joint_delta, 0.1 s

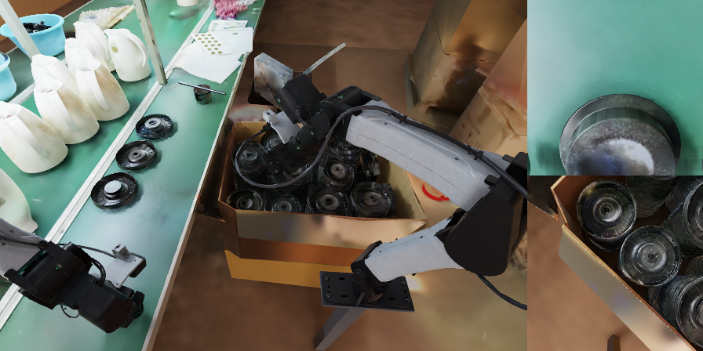R joints 45 72 70 -60 1 0, 215 -192 203, 34 32 -88, 69 -72 1, 98. L joints -112 92 51 -50 -8 -96, -71 161 20, 13 -3 -99, -28 -96 -1, 84. Camera -230 -170 672, 65 4 -76, 6 -100 0

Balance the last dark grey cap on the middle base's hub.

R500500500500500500499 L502505503498502502459
